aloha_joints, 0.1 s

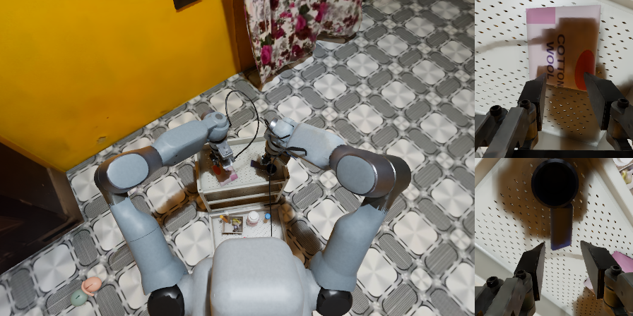R joints -103 -79 52 96 -67 33 28, 496 -100 468, 9 16 -98, -86 50 0, 35. L joints 120 70 -75 -85 -32 -18 65, 491 81 454, -5 -3 -100, -44 90 0, 35. Camera 47 24 1499, 41 -1 -91, -4 -100 -1
[2.097, 1.228, -1.316, -1.484, -0.550, -0.311, 1.138, 0.35, -1.791, -1.374, 0.907, 1.676, -1.162, 0.577, 0.482, 0.34]

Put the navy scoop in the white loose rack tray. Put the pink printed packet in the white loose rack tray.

[2.099, 1.229, -1.317, -1.483, -0.552, -0.312, 1.141, 0.39, -1.792, -1.375, 0.908, 1.675, -1.163, 0.580, 0.484, 0.36]
